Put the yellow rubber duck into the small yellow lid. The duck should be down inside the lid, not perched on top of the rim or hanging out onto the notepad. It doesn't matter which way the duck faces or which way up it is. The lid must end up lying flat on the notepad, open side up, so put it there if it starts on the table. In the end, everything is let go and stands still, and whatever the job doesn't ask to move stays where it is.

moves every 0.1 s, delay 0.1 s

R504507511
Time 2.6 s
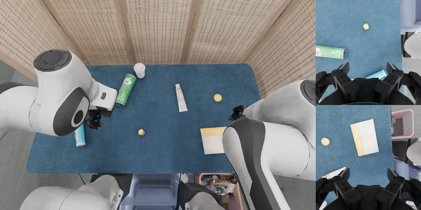C569 R569639270500600500484500401085e550556153 L446642288497600496482496402085e428555174

R509514522
R513520531
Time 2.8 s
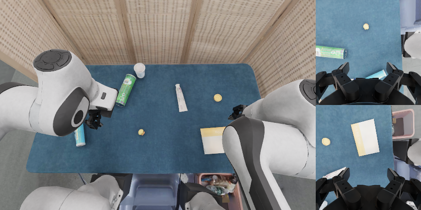C569 R570641272500600500484500401085e551554156 L446642288497600496482496402085e428555174

R514519531
R512516529500500500495
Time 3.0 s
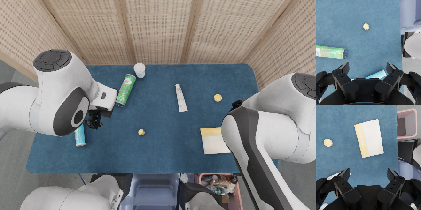C569 R572645279500600500484500401085e552551165 L446642288497600496482496402085e428555174

R512517529500500500495
R513518530500500500495
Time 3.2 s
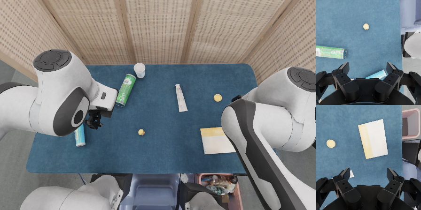C569 R575649285499600500484500401082e554549172 L446642288497600496482496402085e428555174

R513518530
R513517529
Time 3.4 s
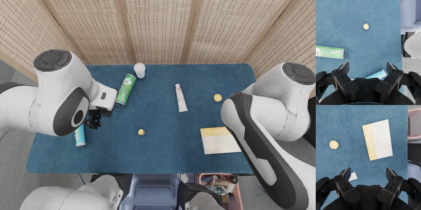C569 R577653291499600500484500401079e555548181 L446642288497600496482496402085e428555174

R513518529
R513518530
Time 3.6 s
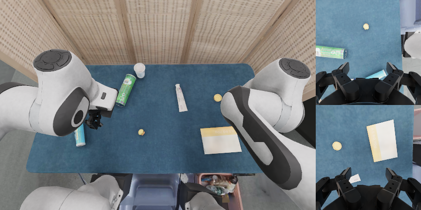C569 R580656296499600500484500401078e557547188 L446642288497600496482496402085e428555174

R512518530
R512517529
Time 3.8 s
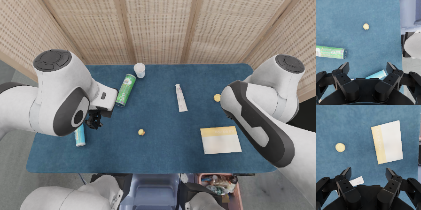C569 R582660302500600500484500401078e559548196 L446642288497600496482496402085e428555174

R512518529
R512518530500500500494
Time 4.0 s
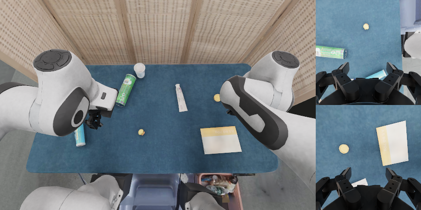C569 R584664308500600500484500401078e560549204 L446642288497600496482496402085e428555174

R512518530500500500494
R512518530500499500495
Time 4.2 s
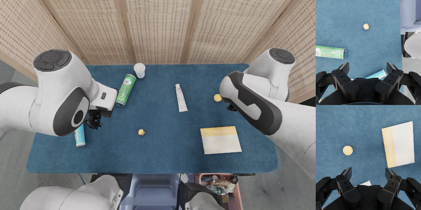C569 R587668314500600500484500401074e562550211 L446642288497600496482496402085e428555174

R512518529
R511520529
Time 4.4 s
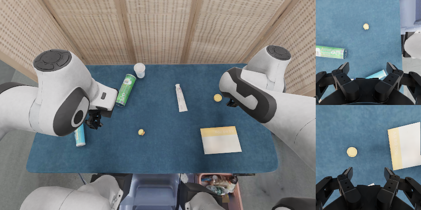C569 R589671320500600500485500401071e563553218 L446642288497600496482496402085e428555174

R511522528
R511525525
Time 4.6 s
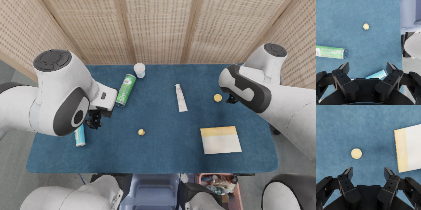C569 R591676326500600500485500401071e565556225 L446642288497600496482496402085e428555174

R510526523
R508529520
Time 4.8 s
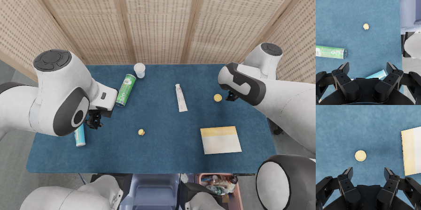C569 R593681330500600500485500401071e566559231 L446642288497600496482496402085e428555174

R506529517
R504519510
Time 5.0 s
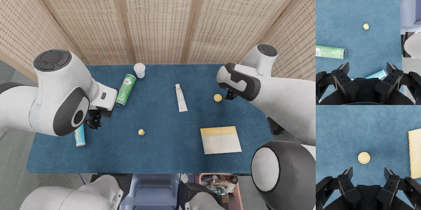C569 R595687334500600500485500401071e567563236 L446642288497600496482496402085e428555174

R503516506
R502514505
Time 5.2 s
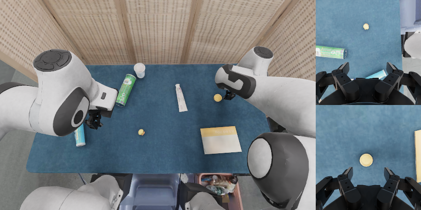C569 R596691336500600500485500401071e568566240 L446642288497600496482496402085e428555174

R502520505
R501518505
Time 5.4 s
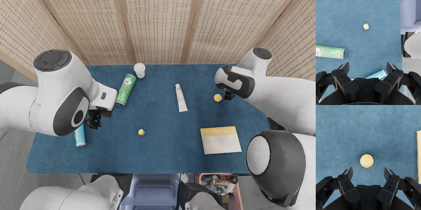C569 R596694336500600500485500401071e569567241 L446642288497600496482496402085e428555174

R501511503
R500508502
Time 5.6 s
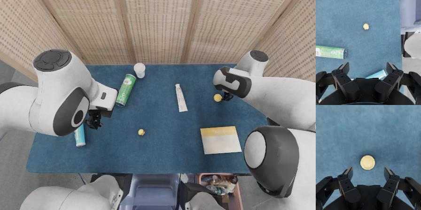C569 R596697337500600500485500401071e569569243 L446642288497600496482496402085e428555174

R501509501
R500509502
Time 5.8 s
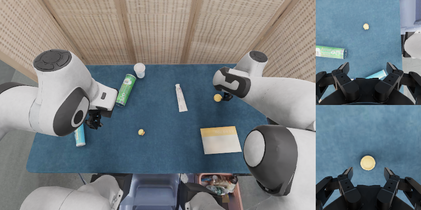C569 R596699337500600500485500401071e569569244 L446642288497600496482496402085e428555174

R500508502
R500508502
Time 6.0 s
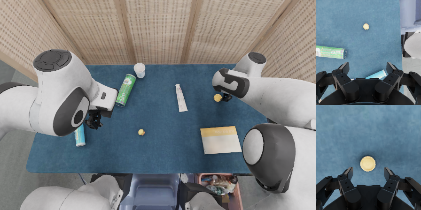C569 R596700337500600500485500401071e569570245 L446642288497600496482496402085e428555174

R501507501
R501504501
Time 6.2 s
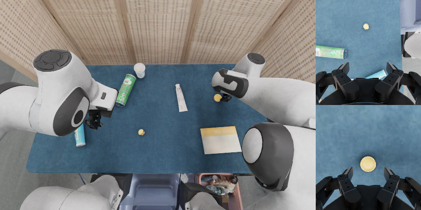C569 R596702337500600500485500401071e570571245 L446642288497600496482496402085e428555174

hold
hold
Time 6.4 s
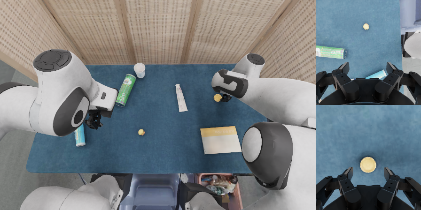C569 R596702337500600500485500401071e570571246 L446642288497600496482496402085e428555174

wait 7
R499511501
R498522501
R498528501
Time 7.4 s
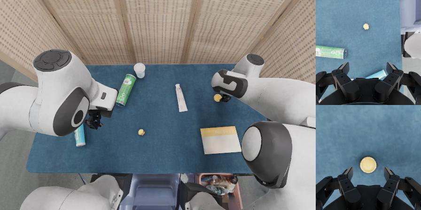C569 R596705337500600500485499401071e570573247 L446642288497600496482496402085e428555174

R499525501
R500515501
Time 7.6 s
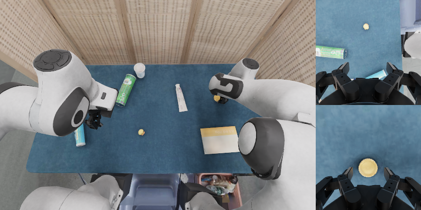C569 R596711337500600500485499401071e571576249 L446642288497600496482496402085e428555174

R500511501
R500506501500501500460
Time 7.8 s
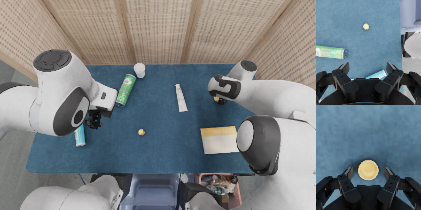C569 R596714338500600500485500401071e571577251 L446642288497600496482496402085e428555174

R500502501500501500460
R500499501501501500460
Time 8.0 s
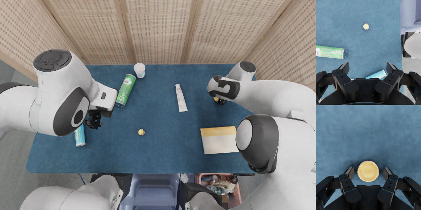C569 R596715338500600500484500401063e571578251 L446642288497600496482496402085e428555174

R500499500500500500460
R500499499500500499460
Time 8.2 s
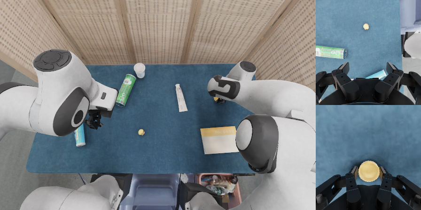C569 R596715338500600500484500401046e571578251 L446642288497600496482496402085e428555174

R500499499500500499460
R500499499500500500460
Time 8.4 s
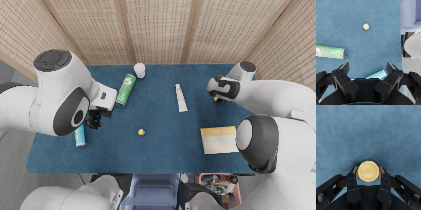C569 R596715338500600500484500401044e571578251 L446642288497600496482496402085e428555174

R501500500500500500460
hold
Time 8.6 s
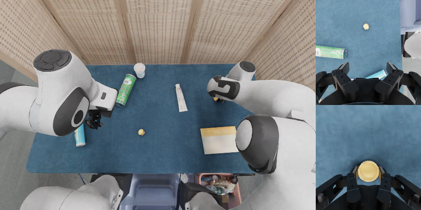C569 R596715338500600500484500401044e571578251 L446642288497600496482496402085e428555174

hold
hold
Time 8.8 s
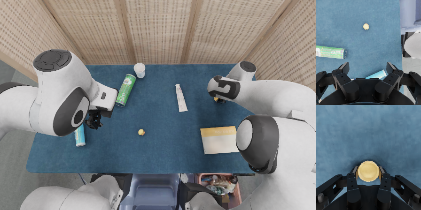C569 R596715338500600500484500401044e571578251 L446642288497600496482496402085e428555174

hold
R500489500
R500478500
R500467499
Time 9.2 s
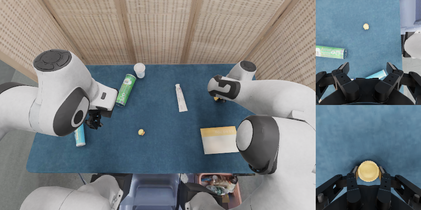C569 R596713338500600500484500401044e571577250 L446642288497600496482496402085e428555174

R499465497
R500482497
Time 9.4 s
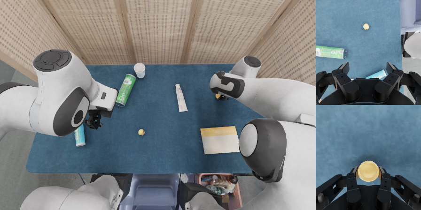C569 R596705338500600500484500401044e570573247 L446642288497600496482496402085e428555174

R500496498
R500504499
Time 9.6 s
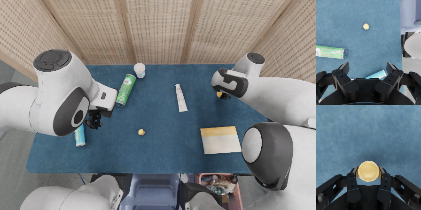C569 R596702338500600500484500401044e570571245 L446642288497600496482496402085e428555174

hold
hold
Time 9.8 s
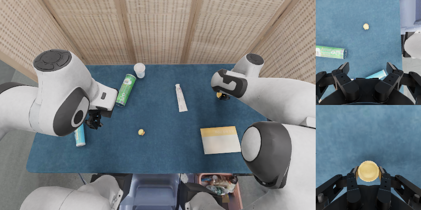C569 R595703338500600500484500401044e570572246 L446642288497600496482496402085e428555174

hold
hold
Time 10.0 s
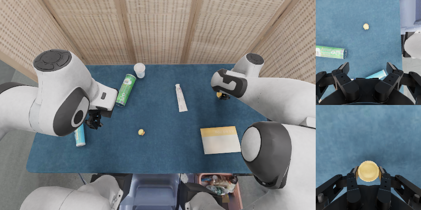C569 R596703338500600500484500401044e570571246 L446642288497600496482496402085e428555174

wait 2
R497495488
R495489477
R493486469
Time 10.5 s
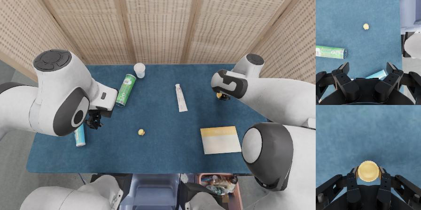C569 R595702335500600499484499401044e569570244 L446642288497600496482496402085e428555174

R493488469
R493493470
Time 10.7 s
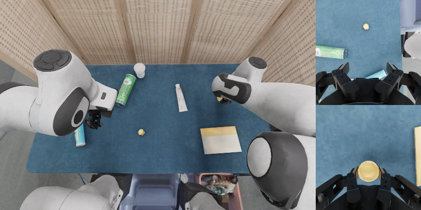C569 R593698329500600499484499401044e568565239 L446642288497600496482496402085e428555174

R493494469
R493494469
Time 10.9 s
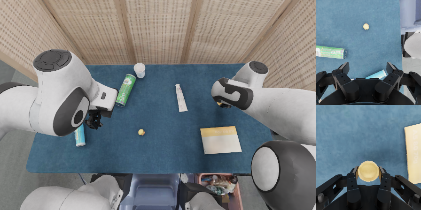C569 R592697322500600499484499401044e567562234 L446642288497600496482496402085e428555174

R493495468
R493497469
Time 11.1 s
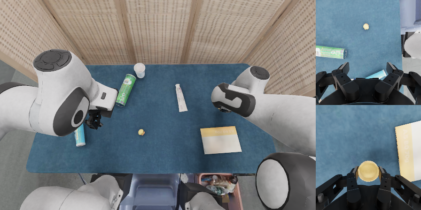C569 R590696315500600499484499401044e566558229 L446642288497600496482496402085e428555174

R492498469
R492499469
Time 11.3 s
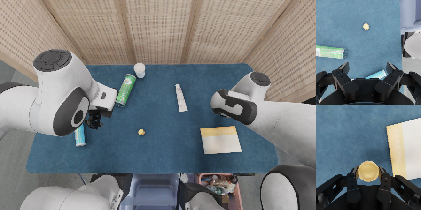C569 R589695309500600499484499401044e565556225 L446642288497600496482496402085e428555174

R493500468
R493500468
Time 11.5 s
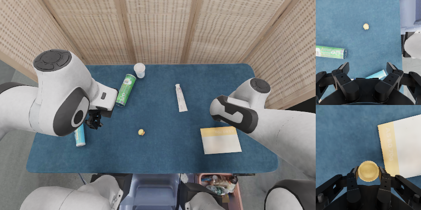C569 R587695302500600499484499401044e564554220 L446642288497600496482496402085e428555174

R493499469
R493501469
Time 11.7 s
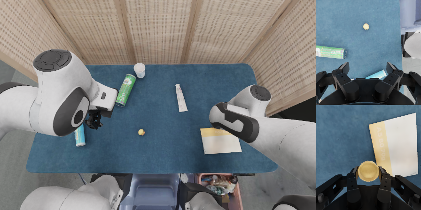C569 R585695295500600499484499401044e563552215 L446642288497600496482496402085e428555174

R493503469
R493508470
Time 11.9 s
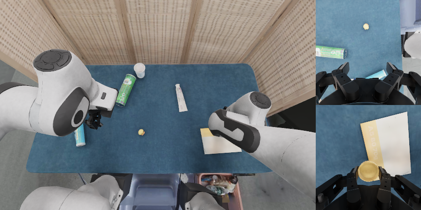C569 R584695289500600499484499401044e562550211 L446642288497600496482496402085e428555174

R494511472
R495518476
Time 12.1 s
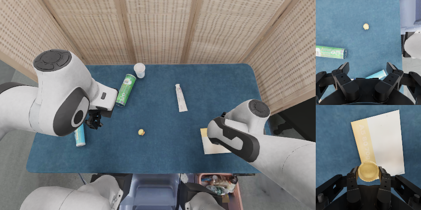C569 R582697282500600499484499401044e562550208 L446642288497600496482496402085e428555174

R497521481
R499516491
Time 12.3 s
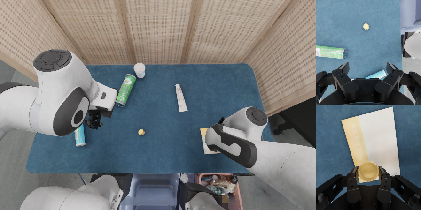C569 R581701277500600499484499401044e562550208 L446642288497600496482496402085e428555174

R500515497
R500514499
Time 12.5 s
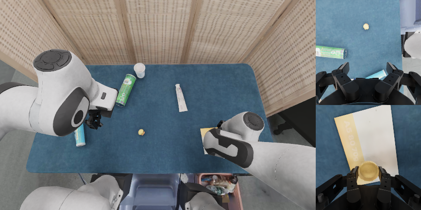C569 R581704275500600500484500401044e562550211 L446642288497600496482496402085e428555174

R500516498
R500513499
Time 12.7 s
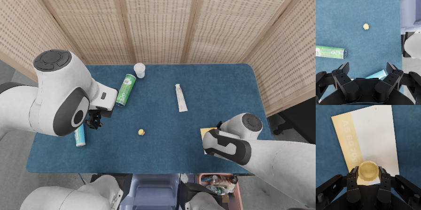C569 R581707274500600499484499401044e563551214 L446642288497600496482496402085e428555174

R500508500
R500507500
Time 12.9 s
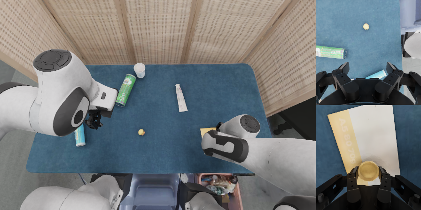C569 R580709274500600500484500401044e563552217 L446642288497600496482496402085e428555174

R500508501
R501508501
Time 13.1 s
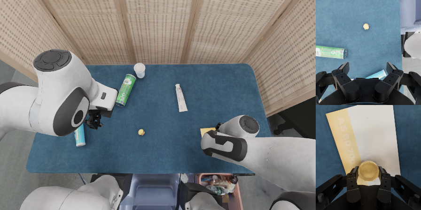C569 R580711274500600500484500401044e564553218 L446642288497600496482496402085e428555174

R501508502
R501508502
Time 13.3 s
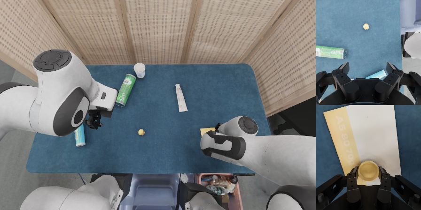C569 R580712273500600500484500401044e564554220 L446642288497600496482496402085e428555174

R500506502
R501503501501500500526
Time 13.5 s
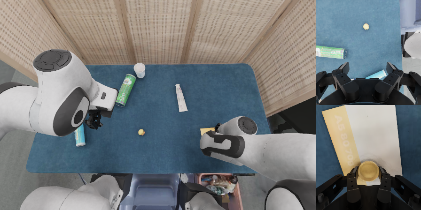C569 R580714273500600500484500401044e564554221 L446642288497600496482496402085e428555174

R501500502501500500526
R501500501500500500526
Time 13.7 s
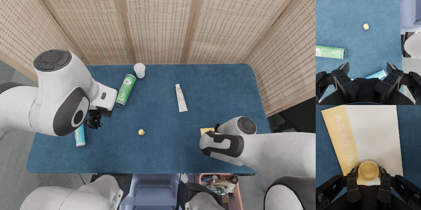C569 R580714274500600500484500401048e565555222 L446642288497600496482496402085e428555174

R500500501500500500519
R500500501500500500511
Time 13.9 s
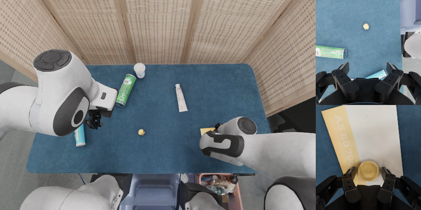C569 R580714274500600500484500401064e565555222 L446642288497600496482496402085e428555174

hold
hold
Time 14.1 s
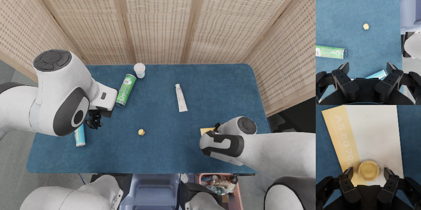C569 R580714274500600500484500401070e565555222 L446642288497600496482496402085e428555174

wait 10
R500487500
R500473500
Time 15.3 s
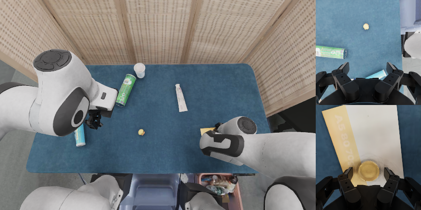C569 R580714274500600500484500401071e564554221 L446642288497600496482496402085e428555174

R498462499
R497462497
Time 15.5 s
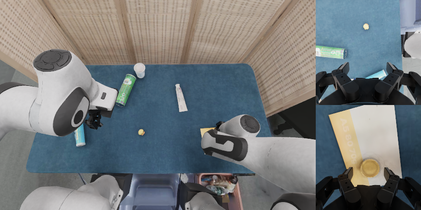C569 R580707275500600500484500401071e563552215 L446642288497600496482496402085e428555174

R493468497
R489469499
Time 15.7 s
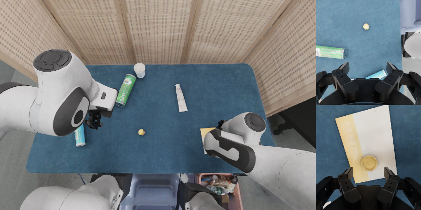C569 R580700274500600500484500401071e561549205 L446642288497600496482496402085e428555174

R481471500
R476474500
